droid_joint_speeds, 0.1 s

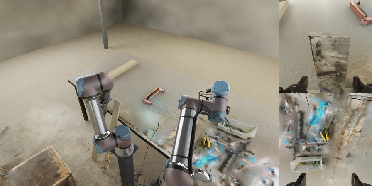R joints -71 -53 -113 -77 81 16, 373 -261 478, 49 0 -87, -2 100 -1, 87. L joints 155 -66 122 -168 -127 249, 261 701 126, 67 1 -75, -13 -98 -13, 87. Camera -516 -347 1220, 62 48 -62, 61 -79 0

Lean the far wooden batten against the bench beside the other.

[0.00, 0.00, 0.00, 0.00, 0.00, 0.00, 0.00, 0.06, -0.17, -0.04, 0.25, -0.02, 0.07, 0.00]
